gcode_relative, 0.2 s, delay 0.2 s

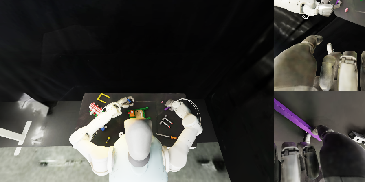R 551 -354 10, 9 -15 -99, -89 -46 -1, 8, tips -32 -88 197, -30 -100 196, -18 -76 102, 2 -77 94, 20 -85 82. L 498 28 251, 0 -91 -42, 98 9 -19, 21, tips -44 85 194, -43 113 194, -20 77 100, 0 79 94, 18 86 83. Camera -91 25 1366, 54 -2 -84, -2 -100 1

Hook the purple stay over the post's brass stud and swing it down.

T1 G91 G1 X0.0 Y0.0 Z0.0 A0.0 B0.0 C0.0 S0.0
T2 G91 G1 X5.2 Y9.9 Z-11.7 A-5.5 B-0.7 C2.2 S23.2
